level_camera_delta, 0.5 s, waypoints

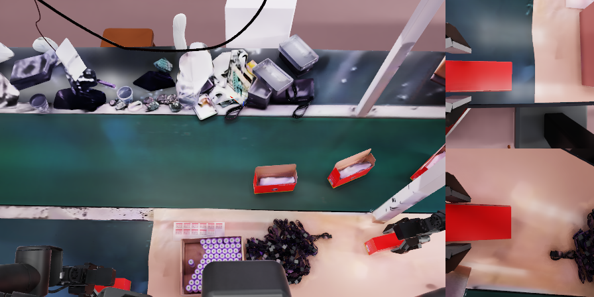R 553 1236 264, -38 92 -9, -23 0 97, 55. L -399 1205 125, 23 97 -1, -1 -1 -100, 57. Camera 1304, -1 90 45, 100 1 0

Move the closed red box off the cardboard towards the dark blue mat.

R501500499500499500484 L499458500500500500501
